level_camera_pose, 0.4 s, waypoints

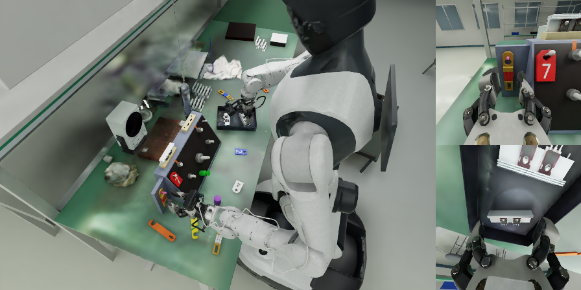R 147 965 954, -6 100 -2, -29 0 96, 106. L -183 862 414, -93 -12 34, 35 0 94, 35. Camera 995, 0 79 62, 100 0 0
R537741489494600498471500596106 L454715354407488534535500594035

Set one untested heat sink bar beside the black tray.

R537746488493600498471500596106 L454715354407487534535500594036
